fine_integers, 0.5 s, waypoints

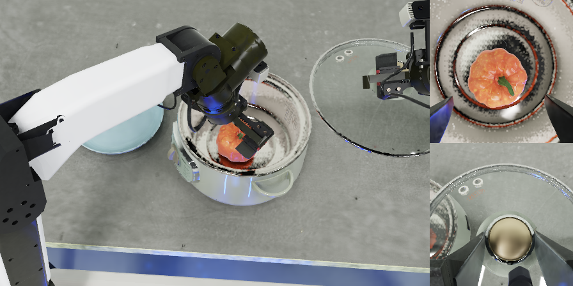R 330 -233 267, 64 12 -76, 20 -98 1, 45. L 302 6 142, 23 -21 -95, -69 -72 -1, 88. Camera -114 14 753, 53 3 -85, 6 -100 1
32958,-23294,26718,-28748,-2908,-10649,4497,30213,620,14187,27768,-11248,4559,8780

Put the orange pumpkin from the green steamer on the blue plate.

32958,-23294,26718,-28748,-2908,-10649,2406,31847,-672,8916,27756,-11205,4626,8780
